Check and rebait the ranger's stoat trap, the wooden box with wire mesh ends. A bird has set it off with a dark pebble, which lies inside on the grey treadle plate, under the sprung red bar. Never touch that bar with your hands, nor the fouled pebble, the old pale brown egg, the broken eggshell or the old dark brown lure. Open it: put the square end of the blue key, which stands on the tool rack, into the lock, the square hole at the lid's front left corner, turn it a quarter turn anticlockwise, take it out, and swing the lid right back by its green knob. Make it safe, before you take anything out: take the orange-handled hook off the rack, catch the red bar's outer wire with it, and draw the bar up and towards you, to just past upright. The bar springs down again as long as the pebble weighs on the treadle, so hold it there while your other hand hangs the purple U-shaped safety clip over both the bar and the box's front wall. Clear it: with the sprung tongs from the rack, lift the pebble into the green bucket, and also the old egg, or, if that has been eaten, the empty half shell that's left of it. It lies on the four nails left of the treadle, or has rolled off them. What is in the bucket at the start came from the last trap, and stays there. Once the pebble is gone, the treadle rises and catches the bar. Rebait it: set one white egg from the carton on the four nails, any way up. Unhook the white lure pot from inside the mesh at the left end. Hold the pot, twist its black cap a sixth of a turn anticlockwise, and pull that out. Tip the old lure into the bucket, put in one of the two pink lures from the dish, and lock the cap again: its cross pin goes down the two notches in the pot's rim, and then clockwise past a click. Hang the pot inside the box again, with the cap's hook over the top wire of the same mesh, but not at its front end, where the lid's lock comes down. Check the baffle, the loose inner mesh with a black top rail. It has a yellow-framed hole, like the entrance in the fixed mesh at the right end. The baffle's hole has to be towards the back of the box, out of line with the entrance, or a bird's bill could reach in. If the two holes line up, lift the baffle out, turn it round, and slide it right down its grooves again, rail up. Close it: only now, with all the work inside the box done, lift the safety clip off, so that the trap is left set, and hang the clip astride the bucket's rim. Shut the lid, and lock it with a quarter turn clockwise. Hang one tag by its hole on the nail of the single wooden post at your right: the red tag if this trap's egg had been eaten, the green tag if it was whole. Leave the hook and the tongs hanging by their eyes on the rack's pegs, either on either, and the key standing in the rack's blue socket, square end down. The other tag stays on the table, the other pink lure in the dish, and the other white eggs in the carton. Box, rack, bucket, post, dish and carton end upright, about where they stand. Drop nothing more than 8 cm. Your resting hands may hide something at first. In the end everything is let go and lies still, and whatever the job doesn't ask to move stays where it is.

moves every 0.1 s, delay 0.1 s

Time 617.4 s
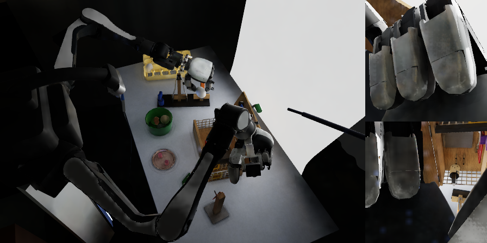C554 R545687337466581453431444453089 L518715450501590456595486473036

L518504461505509504490
L518504460505509504490
L518505459507510504490
L518505460509510504490
L517504460509509504490
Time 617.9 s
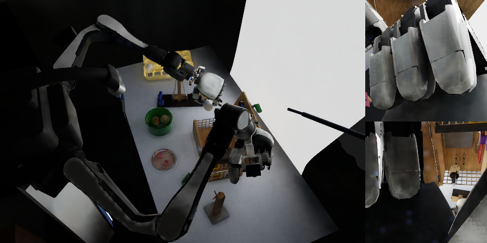C554 R545687337466581453431444453089 L524718435490594466592496460036

L517504460510509504490
L518505460511509504490
L516505465510507504490
L512514471511505505490
L509523478512504506490
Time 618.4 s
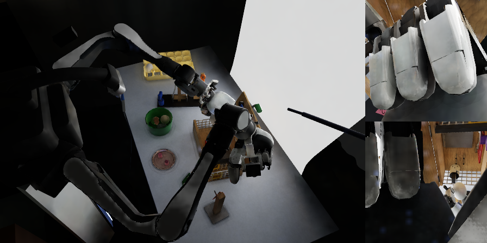C554 R545687337466581453431444453089 L531721419480597485586510450036

L506519486508502505490
L502520491503501503490
L502519497
L501520501
L500513501
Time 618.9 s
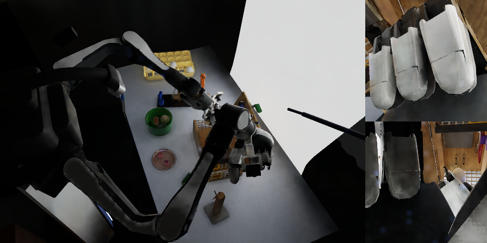C554 R545687337466581453431444453089 L533732415474596495583520448036

L501510499
L502509498
L501510499
L500509500
L501507500
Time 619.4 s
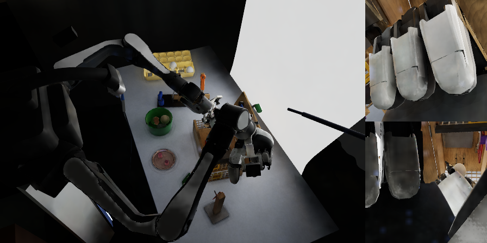C554 R545687337466581453431444453089 L533736415474596495583520448036

L501507500
L500507499
L500507499
L501504499
hold
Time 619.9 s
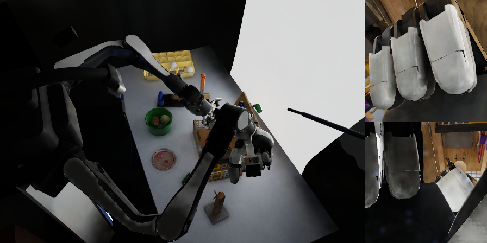C554 R545687337466581453431444453089 L533739415474596495583520448036

hold
hold
L501502500
L500504500
L500507500
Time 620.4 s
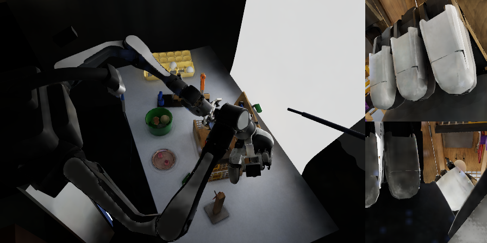C554 R545687337466581453431444453089 L533740415474596495583520449036

L500508500
L500507500
L500506500
L500500500
hold
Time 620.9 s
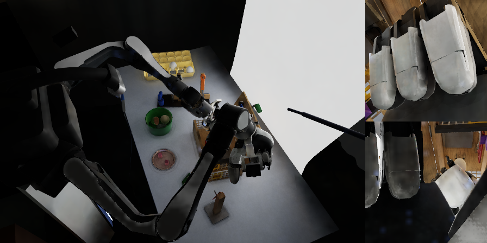C554 R545687337466581453431444453089 L533742415474596494584520449036

L499500500
hold
L500500500500500500520
L500500500500500500520
L500500500500500500514
L500500500500500500510
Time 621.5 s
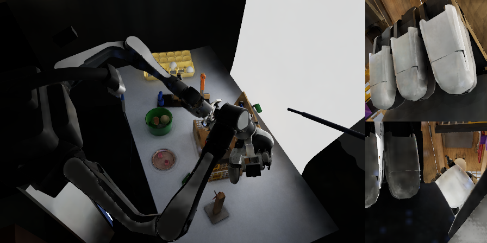C554 R545687337466581453431444453089 L533742415474596494584520449043

L500500500500500500507
L500500500500500500506
L500500500500500500505
L500500500500500500505
R499502505501501500500 L500485500
R498504510503502500500 L500470500
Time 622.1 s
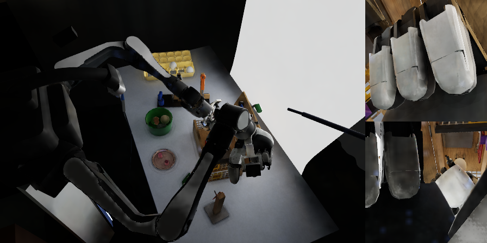C554 R545687337466582453431444454089 L532741415473596494584521449047

R498504511503501499500 L502466500
R499505513503501499496 L502469503496497500500
R498507515504502499500 L499474504493494503500
R498507518505502499500 L499479505490490505500
R498507518504502498500 L500482504487488505500
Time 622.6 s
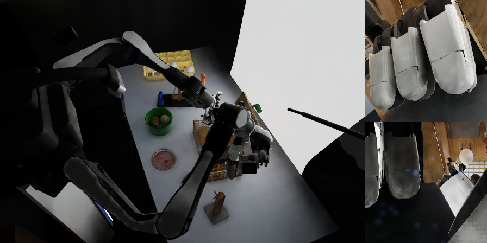C554 R544690343464585460428448454089 L533729414471595486586519452047

R498507517504502498500 L499487503485487506500
R498507518504501499500 L498489505485487507500
R498507518505501499494 L498489505485487508500
R498507518505502499494 L497490504485487508500
R498507517504502499493 L497491503485487508500
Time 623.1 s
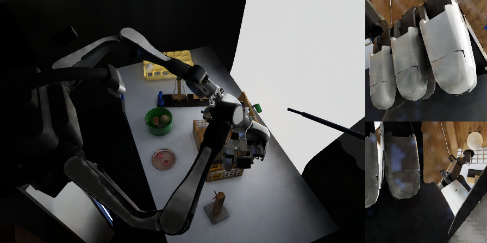C554 R543693351464588470425453453087 L531723414466584457592519465047

R498507517504502498495 L496492503485487508500
R498507518504501498494 L496492504485488508500
R497508518504501499500 L496493504485488508500
R497508518505502499495 L496494504484487509505
R497507518505502499500 L495495504485488509505
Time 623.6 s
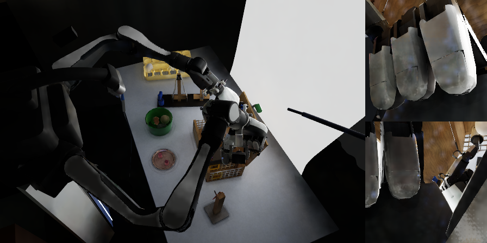C554 R542697359464591480421459454079 L529719413467562429594525479048

R497507518504501498494 L494495504485488510505
R498507518504501498495 L493496503485488510500
R497508518504501499494 L494496503485488510500
R497508518504502499500 L494496504485489510500
R497508517504502499495 L494496504485489510500
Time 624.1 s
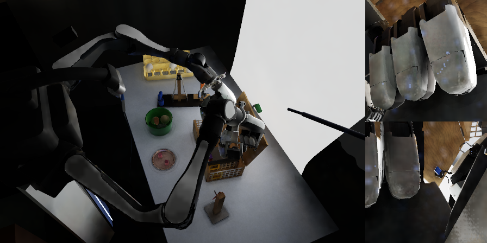C554 R541699366466593489418464455074 L526717413473539412593535487048

R496508518504501499500 L494496503485489510500
R496508518505501499494 L493496503485489511500
R497508518505501499495 L493495503485489511500
R497508517504501499494 L493495503486490511500
R497508517504502499500 L493495503486490511500
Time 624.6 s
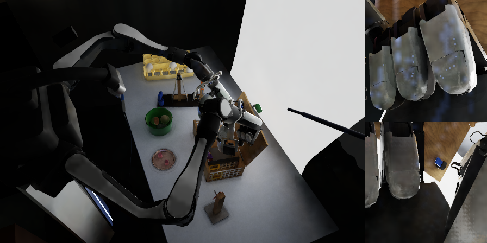C554 R541703374467594499415470456068 L523715412485510402587549492048

R497505512 L495497503491494507500
R497505511502500499500 L495498503492495506505
R497505511503501499500 L495497501491494507505
R497505511 L495497501491493507500
R497503507 L497499502495496505500
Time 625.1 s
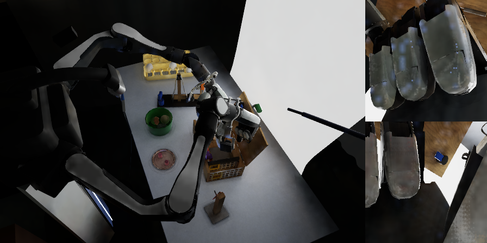C554 R540705380468595505414474457066 L520713412497490401580559492049

R498503507501500500494 L497498501496497504500
R499503507502501499494 L497497500494497504500
R498503507502501499495 L497498501494496504500
R498503507 L496499502494496505500
R497504508502500500500 L496498502494496505500
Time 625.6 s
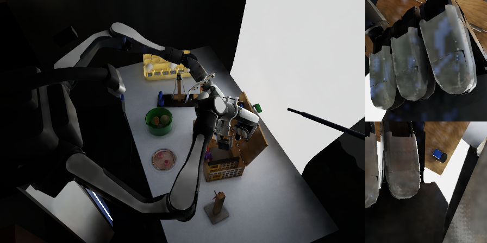C554 R539706382469595508412475458061 L519712412503482402577563491049

R498503506 L497498501496498503500
R499502503 L498499501
hold
hold
hold
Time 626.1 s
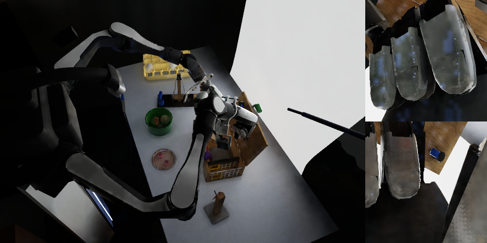C554 R539707384469595510412476458061 L519711412505478403575565490049

R499503507502501499500 L497497500494497505500
R498505513504502499500 L493495499488494510500
R496507516504502499494 L491495499485492513500
R496508517504502499494 L490496500486492513500
R496508517504501499493 L490495500486492513505
R496509517504501500495 L490494499485493513505
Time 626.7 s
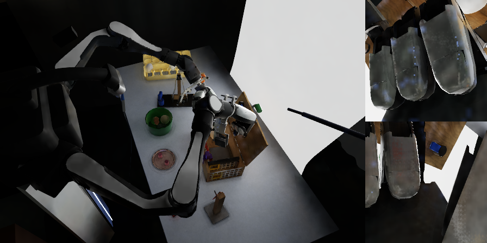C554 R539709390472594518410481461057 L515709411521461410565574483049

R496509517504502500494 L490495499485493513505
R496508518504502499495 L490496499486493514500
R496508517504502499494 L489496499486494514500
R496509517504501499500 L489496499486494514500
R496509517504502499495 L489496498486494514500
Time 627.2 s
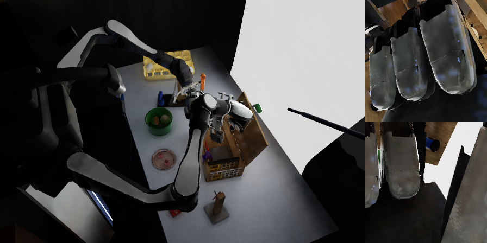C554 R537712399475593528408486464050 L510706411543446427548582468050

R496509517504502499500 L488497498486494514500
R495509517504502500494 L488497498486494515505
R495509517504502500495 L488498498487494516505
R496509517504502499494 L488499498487495515505
R496509517504502499500 L487499498487495515500
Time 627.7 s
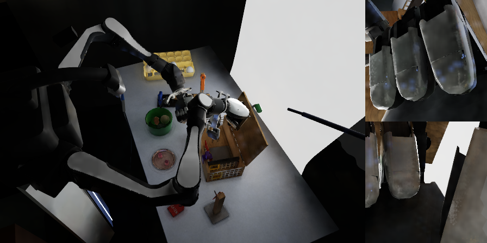C554 R536715406478590537406490468045 L506705410561444444533583455051

R495509517504502499495 L487500498487495516505
R495509516504502499500 L486500497487495516500
R495509516504502499494 L486501497487495516505
R496510516504502500495 L486501497487495516500
R496510517504502500494 L486503497488495517500
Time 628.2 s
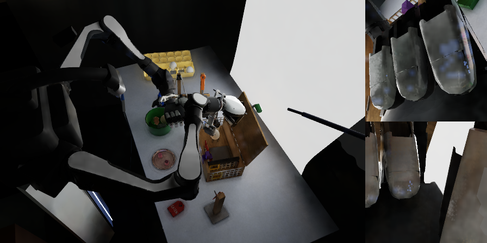C554 R535719414482587546404495471039 L500705409579452462517577439052

R496509517504502499500 L486504497488495517500
R495509517503503499494 L485504497488495517505
R495510517503503499495 L485505497489495517500
R495510516504502499495 L484506496489495517505
R495511515503501500500 L484507497489495518500
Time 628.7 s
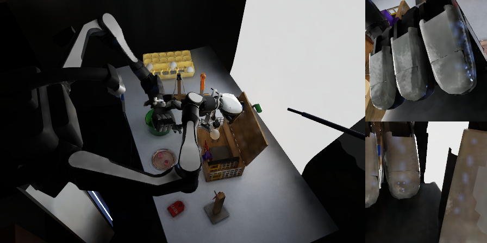C554 R535722421486583553403499476033 L494707407593471478503566425053

R496512511502501500500 L484509496489495518505
R497513510502502500500 L483510496490495518500
R497513508 L482512496490495519505
R497514506501501500500 L481512496491495518500
R498514504 L479514495491495519505
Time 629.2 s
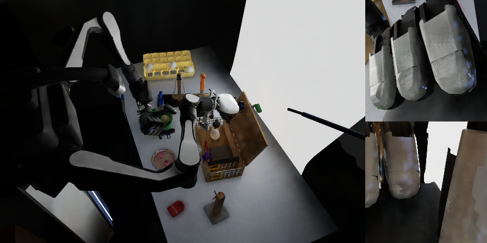C554 R533727426488581558402500479032 L486712406599497490492552415053

R499514501 L478514495492496518505
R499510500 L484510496495498512500
R500506500 L487508497497499508505
R500504501 L489508498498498507505
R500504500 L488508497498499507505
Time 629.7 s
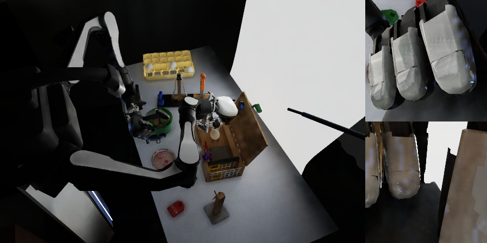C554 R533731427488581558402501479032 L478717404598519494487540409055

R500504500 L490507497499500506505
R499503500 L492505498499500505500
R500502500 L493504498499499504500
R500502500 L494504499499499503500
R500502500 L494505499499500503500
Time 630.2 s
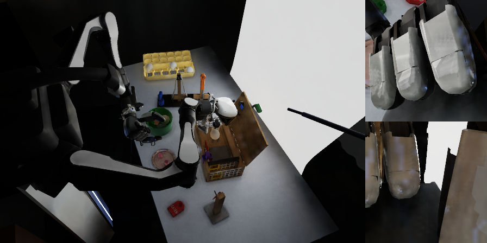C554 R533732427488581558402501479032 L474720404596527495485537409055

R500503500 L494504498499500503500
R500502500 L495503498
L497501498
hold
hold
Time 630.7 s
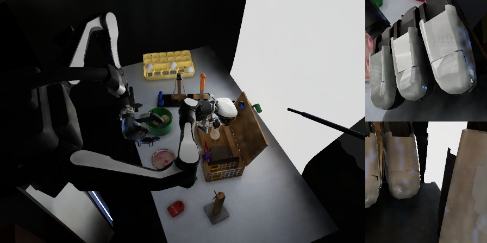C554 R533733427488581558402501479032 L472721403595529495484537408055

hold
R500503500
R500506500
R500506500
R499507500
R499507500
R499507500
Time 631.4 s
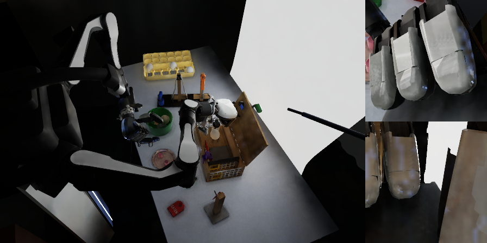C554 R533735427488581558402501479032 L472721403595529495484536408055

R500507500
R500508500
R500506500
R499507499
R499507500
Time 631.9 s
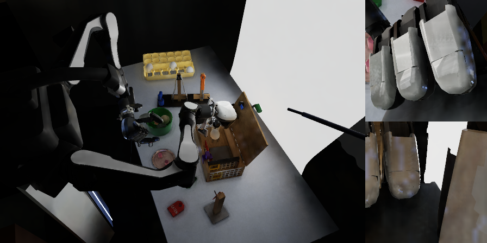C554 R533738427488581558402501479032 L472721403595529495484537408055

R500507500
R500504500
hold
hold
hold
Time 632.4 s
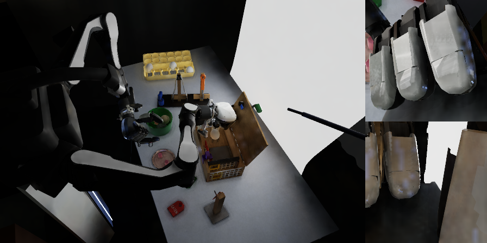C554 R533740427488581558402501479032 L472721403595529495484537408055

R500500500500500500470
R500500500500500500470
R500500500500500500482
R500500500500500500491
R500500500500500500491
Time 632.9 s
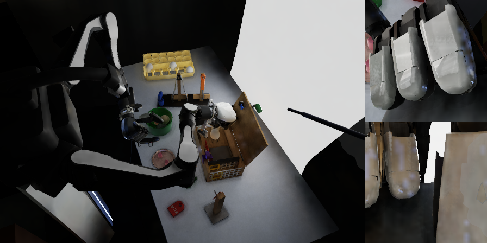C554 R533740427488581558402501479012 L472721403595529495484537408055

R500500500500500500491
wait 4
R499492499500500501491
R499483499500500502491
R501472498500500502491
R505462496
R506449496502500501491
R505442495502499502491
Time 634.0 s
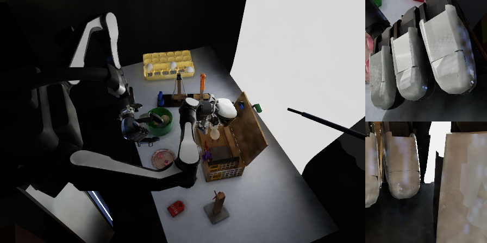C554 R532732426484581556403496478012 L472721403595529495484537408056

R508443492504494506491
R510450488505489510491
R510463483506487511491
R509472480506487509491
R503482479507487507491
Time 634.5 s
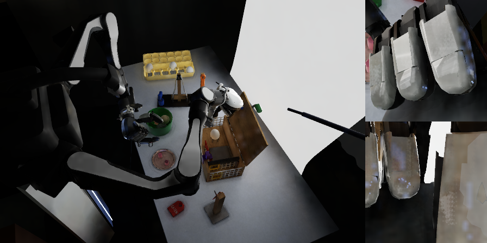C554 R529713422460576551411480459012 L472721403595529495484537408056

R498487481508486506491
R493492480509485504491
R490494481511486503491
R487496480512487501491
R485499478513488499491
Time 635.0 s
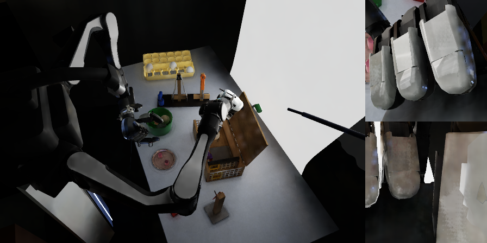C554 R523709414438564546430481431012 L472721403595529495484537408056

R480499475515491497491
R476500473517494495491
R484501478511498497491
R482502478509501498491
R476502477511501498491
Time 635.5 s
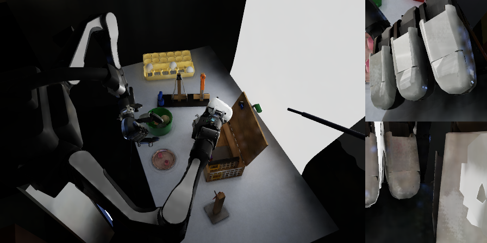C554 R514709406436557551438500422012 L472721403595529495484537408056

R470501477513501498491
R469507477509506499491
R472509481505509499491
R472509484503508500491
R478506490503505501491
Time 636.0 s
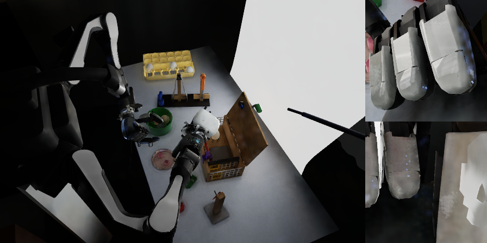C554 R502711399442550564432514428012 L472721403595529495484537408056

R484507495501505501491
R488509499499506501491
R488508501499505502491
R487506503499503502491
R488505503499503502491
